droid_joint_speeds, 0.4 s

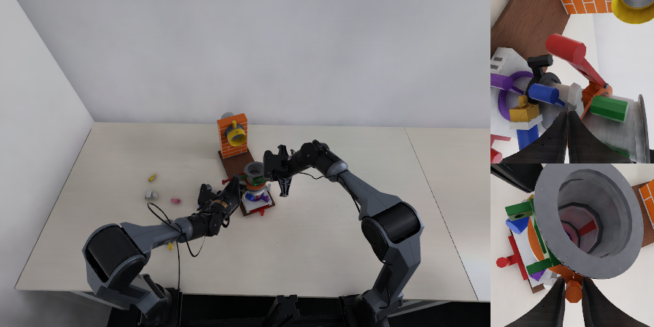R joints 20 106 -83 24 50 -78, 365 -30 158, 21 45 -87, 97 1 24, 13. L joints -46 89 -33 -37 -24 -63, 326 70 147, 78 -39 -50, 44 -23 87, 0. Camera -117 41 929, 57 2 -82, 3 -100 0

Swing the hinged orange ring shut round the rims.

[0.00, 0.00, 0.00, 0.00, 0.00, 0.00, 1.00, 0.00, 0.00, 0.00, 0.01, 0.00, -0.01, 1.00]
